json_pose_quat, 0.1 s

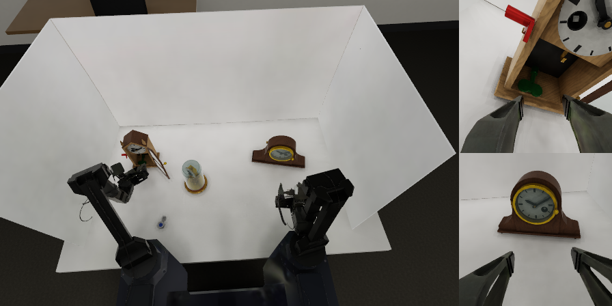R 251 -284 149, 94 -2 -33, -2 -100 0, 66. L 435 389 54, 92 -11 -39, 8 -89 45, 45. Camera -163 -31 1092, 53 -1 -85, -6 -100 -2
{"right": {"position": [0.251, -0.284, 0.149], "rotation": [0.006, 0.814, -0.011, 0.580], "gripper": 0.066}, "left": {"position": [0.435, 0.389, 0.054], "rotation": [0.170, 0.818, 0.160, 0.526], "gripper": 0.045}}

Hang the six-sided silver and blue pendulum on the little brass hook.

{"right": {"position": [0.252, -0.284, 0.149], "rotation": [0.005, 0.814, -0.012, 0.581]}, "left": {"position": [0.435, 0.387, 0.053], "rotation": [0.171, 0.820, 0.159, 0.523], "gripper": 0.046}}
